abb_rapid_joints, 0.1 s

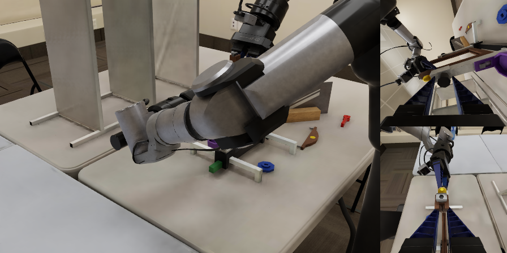R joints -81 -55 69 -100 -110 46 -128, 381 53 267, 0 75 -67, 100 1 0, 20. L joints -40 51 -46 -54 163 84 -43, 378 116 234, -4 -100 -1, 31 0 -95, 46. Camera -206 912 640, 58 -68 -45, -76 -65 0
T_ROB_R: MoveAbsJ [-81.3,-55.0,68.8,-100.3,-110.5,45.9,-127.8], vmax, fine, tool0;
T_ROB_R: g_MoveTo 19.9;
T_ROB_L: MoveAbsJ [-39.9,50.8,-46.5,-53.8,163.1,84.4,-43.1], vmax, fine, tool0;
T_ROB_L: g_MoveTo 45.9;

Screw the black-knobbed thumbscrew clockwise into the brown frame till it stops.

T_ROB_R: g_MoveTo 0.0;
T_ROB_L: MoveAbsJ [-41.0,52.6,-50.6,-55.2,166.8,82.9,-62.8], vmax, fine, tool0;
T_ROB_L: g_MoveTo 46.4;
